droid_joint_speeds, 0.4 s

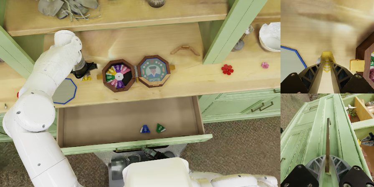R joints -96 -49 12 -78 -53 6 -48, 213 -1 66, 63 75 -19, 29 0 96, 9. L joints -14 -66 50 -53 -160 58 26, 565 250 254, 8 0 -100, 4 -100 0, 13. Camera 89 35 1233, 34 -4 -94, -11 -99 0

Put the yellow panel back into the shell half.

[0.00, 0.00, 0.00, 0.00, 0.00, 0.00, 0.00, 1.00, 0.46, 0.15, -1.44, -0.35, -0.69, -1.07, 1.88, 1.00]
